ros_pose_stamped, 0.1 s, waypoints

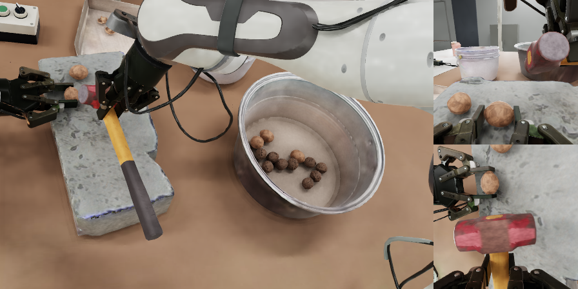R 442 -1 178, -21 44 -88, 19 -86 -47, 25. L 529 79 113, 23 -96 -16, -97 -23 0, 40. Camera -18 11 847, 49 -28 -83, -12 -96 25
right_pose: {position: {x: 0.4421, y: -0.0011, z: 0.1782}, orientation: {x: -0.961, y: -0.120, z: 0.077, w: 0.236}}
right_gripper: {position: 0.0253}
left_pose: {position: {x: 0.5285, y: 0.0793, z: 0.1134}, orientation: {x: 0.598, y: -0.470, z: 0.510, w: 0.402}}
left_gripper: {position: 0.0404}

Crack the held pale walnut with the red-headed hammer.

right_pose: {position: {x: 0.4391, y: -0.0260, z: 0.1732}, orientation: {x: -0.989, y: -0.115, z: 0.032, w: 0.082}}
right_gripper: {position: 0.0000}
left_pose: {position: {x: 0.5325, y: 0.0797, z: 0.1049}, orientation: {x: 0.606, y: -0.472, z: 0.506, w: 0.393}}
left_gripper: {position: 0.0003}
